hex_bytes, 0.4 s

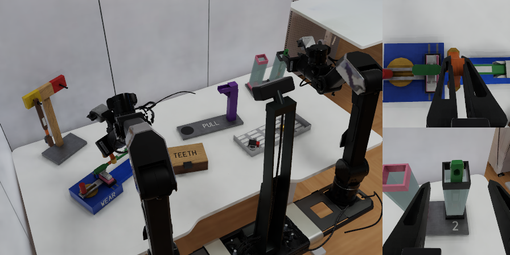R 365 725 1266, -26 13 96, 97 1 26, 59. L -259 763 829, -54 70 46, 65 0 76, 12. Camera 922, -1 65 76, 100 1 0

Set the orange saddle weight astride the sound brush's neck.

80080080080080080061F7158198F8800800800FFF
